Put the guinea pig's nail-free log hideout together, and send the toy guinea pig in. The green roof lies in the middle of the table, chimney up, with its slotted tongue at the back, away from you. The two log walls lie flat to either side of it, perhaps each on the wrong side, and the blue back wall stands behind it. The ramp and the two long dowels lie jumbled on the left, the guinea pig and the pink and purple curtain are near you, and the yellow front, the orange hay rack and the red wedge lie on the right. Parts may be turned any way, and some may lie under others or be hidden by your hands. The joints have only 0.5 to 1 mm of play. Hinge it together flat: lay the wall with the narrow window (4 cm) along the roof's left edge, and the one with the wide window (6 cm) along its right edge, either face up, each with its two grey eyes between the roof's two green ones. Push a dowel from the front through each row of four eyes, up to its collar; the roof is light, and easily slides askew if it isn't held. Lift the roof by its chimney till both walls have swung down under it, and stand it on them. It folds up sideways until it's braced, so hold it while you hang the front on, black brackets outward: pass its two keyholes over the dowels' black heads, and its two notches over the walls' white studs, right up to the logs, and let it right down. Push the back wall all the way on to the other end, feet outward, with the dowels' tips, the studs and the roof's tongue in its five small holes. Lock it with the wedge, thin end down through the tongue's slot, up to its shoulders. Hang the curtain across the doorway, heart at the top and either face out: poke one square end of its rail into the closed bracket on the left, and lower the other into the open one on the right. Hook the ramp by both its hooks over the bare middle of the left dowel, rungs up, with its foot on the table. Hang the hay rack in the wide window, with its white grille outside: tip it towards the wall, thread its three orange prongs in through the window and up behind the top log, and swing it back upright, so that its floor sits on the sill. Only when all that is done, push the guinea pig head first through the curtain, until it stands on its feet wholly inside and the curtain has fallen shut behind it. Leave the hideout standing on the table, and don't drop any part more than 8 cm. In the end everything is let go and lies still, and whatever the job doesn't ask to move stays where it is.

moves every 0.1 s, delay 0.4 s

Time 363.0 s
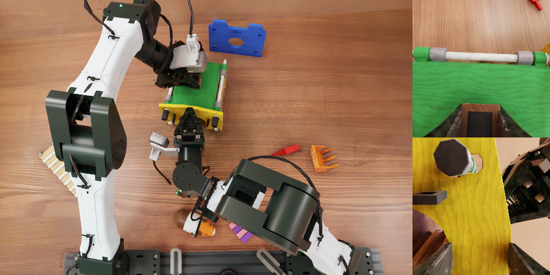C570 R488669328500499600502400499044 L494665347566575491485501401026

R500504500
R500503500
R500503500
R500503500
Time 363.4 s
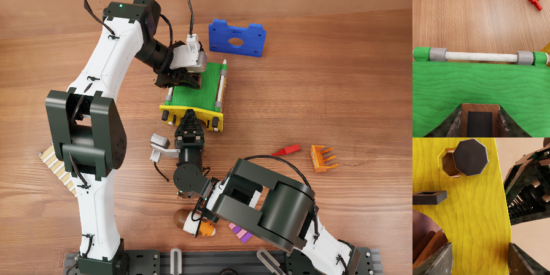C570 R488671328500499600501400499044 L494665347566575491485501401026

R500503500
R500503500
R500503500
R500503500
R500503500
R500503500
R500502500
R500503500
R500502500
R500502500499500500521
R500502499499500500521
R500502500500500500518
R500494500
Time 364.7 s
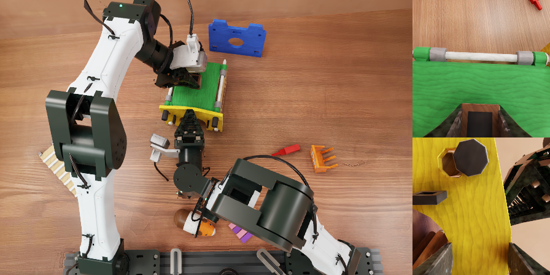C570 R488671328500499600501400499044 L494665347566575491485501401026

R500494500
R500494500
R502491492
R504488485
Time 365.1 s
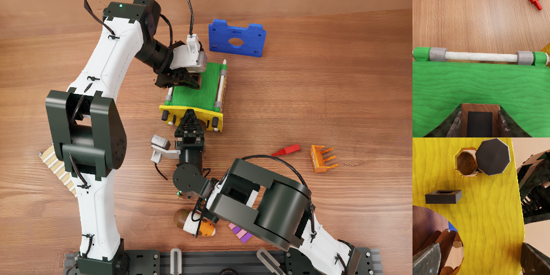C570 R488673328500500600501400500064 L494665347566575491485501401026

R505484474
R502478464500499500500
R502455467500497501500
R504435474499496502500
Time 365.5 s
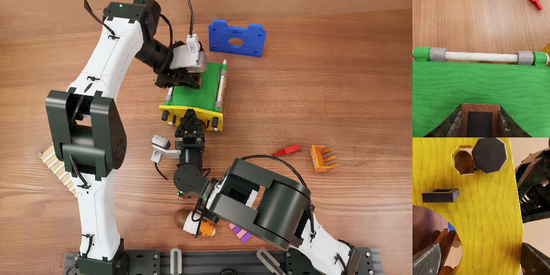C570 R488673327500500600501400500064 L494665347566575491485501401026

R517419492497491507491
R527416503494486511491
R535437518486479515491
R538457530479475517495
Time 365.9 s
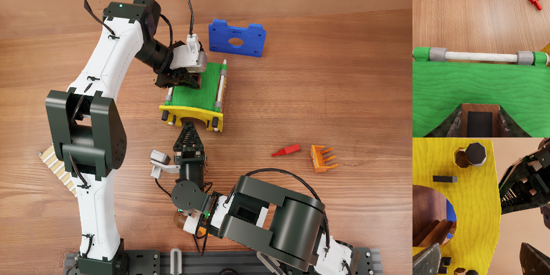C570 R488668317497502600494400502064 L494665347566575491485501401026

R530485536472473520494
R516498536467472524500
R504495536467473530500
R501489534468475534500
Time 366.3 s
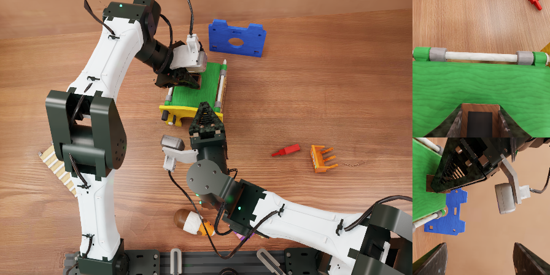C570 R501645321488515598494401514052 L494665347566575491485501401026

R500489535469477535500
R501495534469479535500
R502496536470482537500
R504494538471485538500
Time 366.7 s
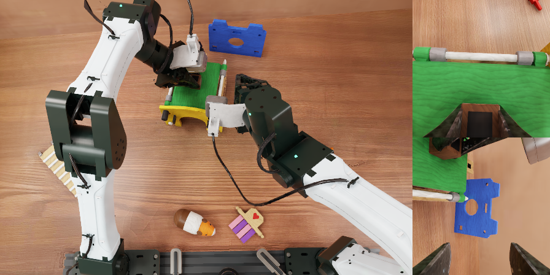C570 R517647336471546584506413550048 L494665347566575491485501401026

R506493539474488537500
R508491539477490536500
R508491537481491533500
R508491537484493531500
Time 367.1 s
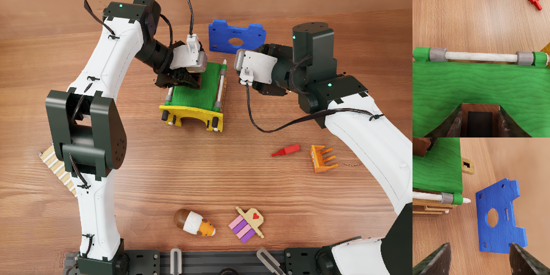C570 R525651353448560560523442578048 L494665347566575491485501401026

R509492536486494528500
R510493536487495525500
R506496532491496521500
R502499528494496518500
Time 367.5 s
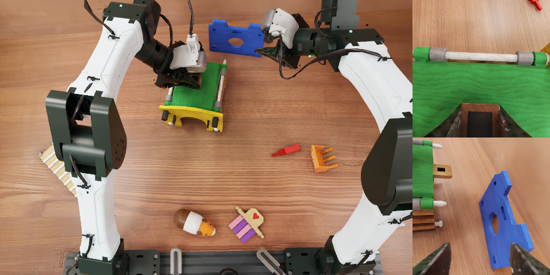C570 R531654367430556544534471590048 L494665347566575491485501401026

R492503517496496513500
R484508509498496509500
R487503503499497507500
R490498499499497505500
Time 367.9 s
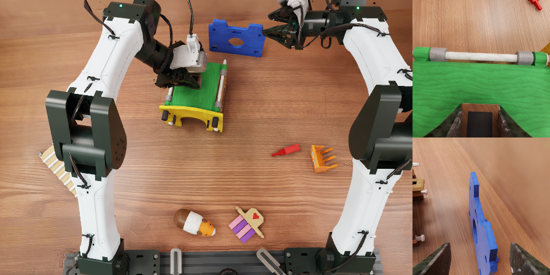C570 R536657383417543536537493593048 L494665347566575491485501401026

R491496495498496504500
R492497495499496504500
R492496496499496504500
R492496497500496504500
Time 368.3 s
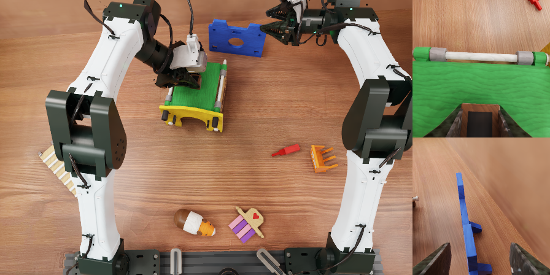C570 R535660388415538536538497593048 L494665347566575491485501401026

R494497498500497503500
R496497498
R498497500
R500497500
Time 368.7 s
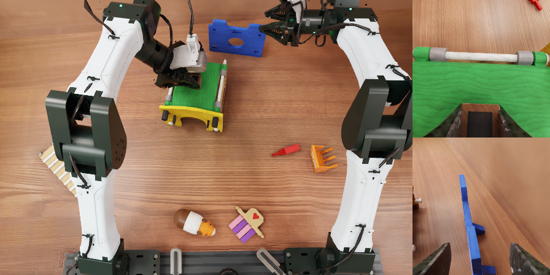C570 R535660387414537534537499593048 L494665347566575491485501401026

hold
hold
hold
R499502501
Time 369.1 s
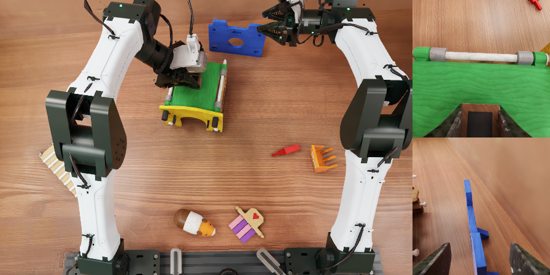C570 R533659387412535532535500594048 L494665347566575491485501401026

R498504501
R496508502
R494511502
R494513502
R494515501
R495518500497501499500
R496519500497501499500
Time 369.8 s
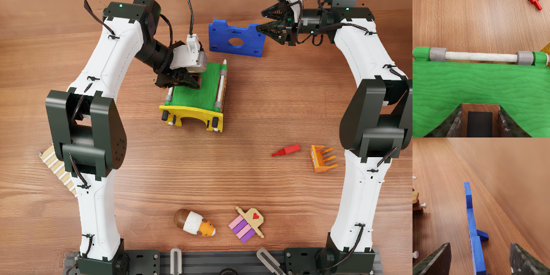C570 R533659387412535532534499594048 L494665347566575491485501401026

R496520500497501499500
R497520499496502499500
R499519498496502498500
R500517498496502498500
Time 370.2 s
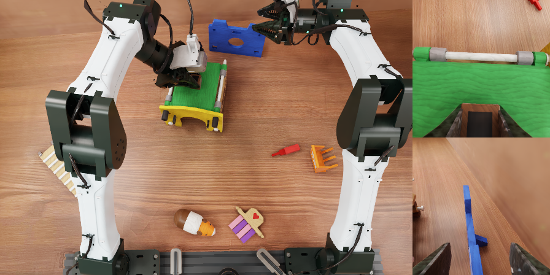C570 R530660388411533532533497594048 L494665347566575491485501401026

R501515498497502498500
R501514498497501498500
R501514498497501498500
R501510499
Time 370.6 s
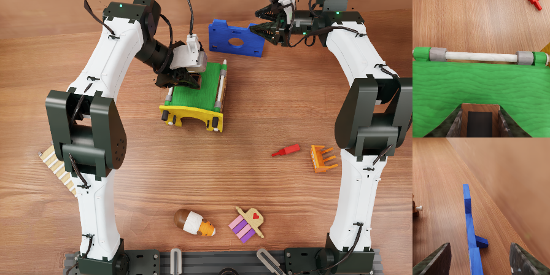C570 R529661389411533532534498594048 L494665347566575491485501401026

R501508499
R500505499
R500503499
hold
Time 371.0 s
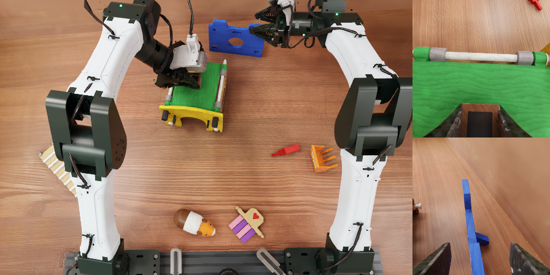C570 R529663388412534533534499594048 L494665347566575491485501401026

hold
hold
R500500500500500500460
R500500500500500501460
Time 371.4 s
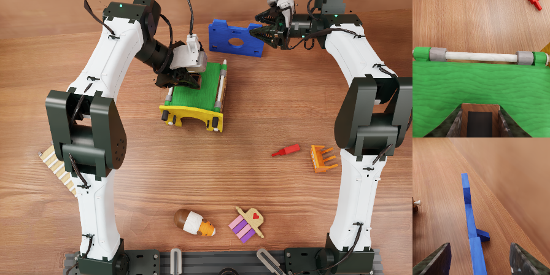C570 R529665388412536533535500594048 L494665347566575491485501401026

R500500500500500501475
R500500500499500500492
R500500500499500500493
R501500500499500500493
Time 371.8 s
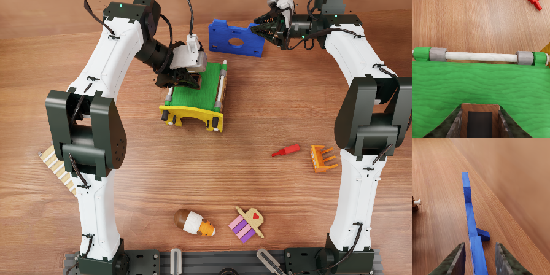C570 R529665388412536532535500594017 L494665347566575491485501401026

hold
hold
hold
hold
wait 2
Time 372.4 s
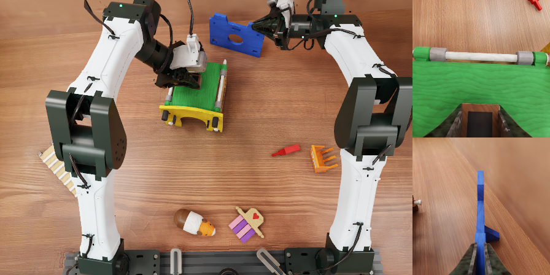C570 R529665388412535532534499594008 L494665347566575491485501401026

hold
R500492501
R500485501
R500485501
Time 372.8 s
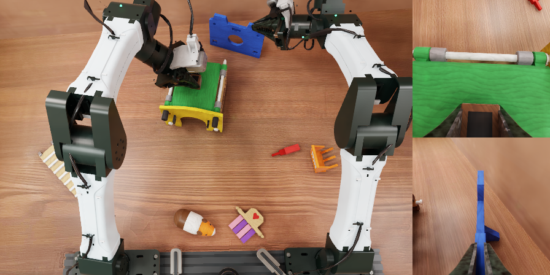C570 R529665388412536532534500594008 L494665347566575491485501401026

R500486502
R499486502504500501493
R499487502504500501493
R500487502503500501493
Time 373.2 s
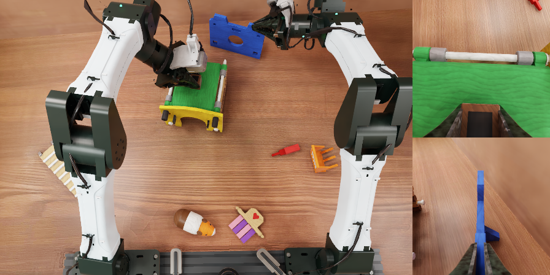C570 R529665387412537531534502594008 L494665347566575491485501401026

R499487501504500501493
R499487501504500501493
R499488500
R499491498
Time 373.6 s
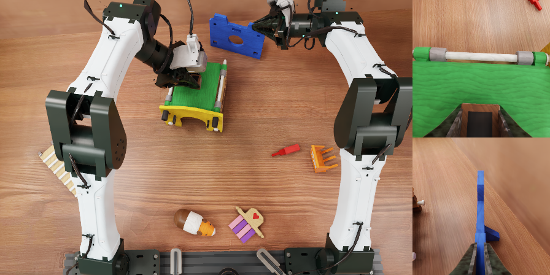C570 R529665388413537531535503594008 L494665347566575491485501401026

R499491498
R499491498
R499492498
R499491498
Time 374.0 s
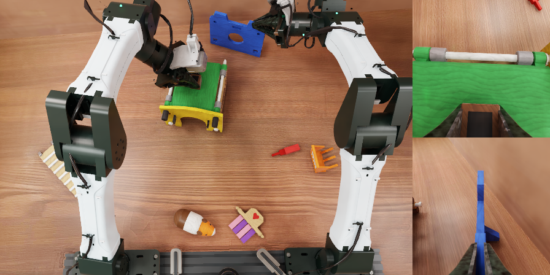C570 R529664388413536532535501594008 L494665347566575491485501401026

R499491498
R500491499
R499494499
R499498500
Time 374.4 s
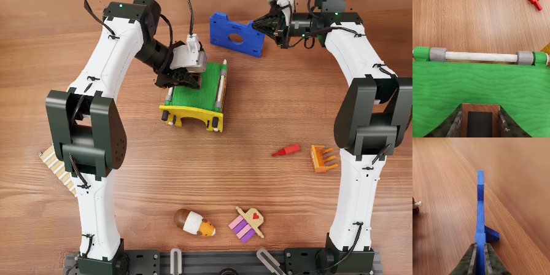C570 R529664388413536532535502594008 L494665347566575491485501401026

hold
hold
hold
hold
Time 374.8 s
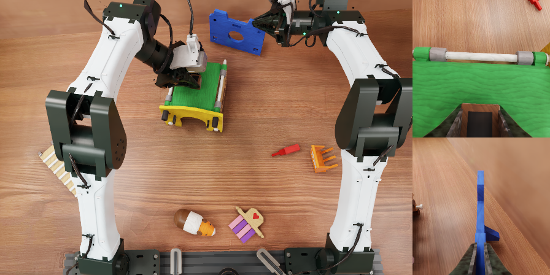C570 R529662388412535533535500594008 L494665347566575491485501401026

R488498492499498500493
R476496483498496500493
R469495478498494499493
R463496479500491500493
R465499483501490500493
R471505485500490500493
R478505490501491499493
